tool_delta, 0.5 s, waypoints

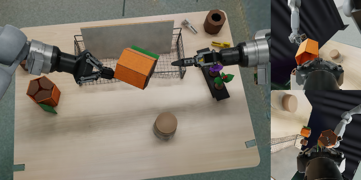R 112 836 369, -98 16 -8, -13 -94 -31, 16. L -43 828 329, 91 39 -10, -33 59 -73, 2. Camera 1077, 0 94 33, 100 0 0

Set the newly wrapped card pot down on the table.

R524509461500500500501 L500512479483477515498
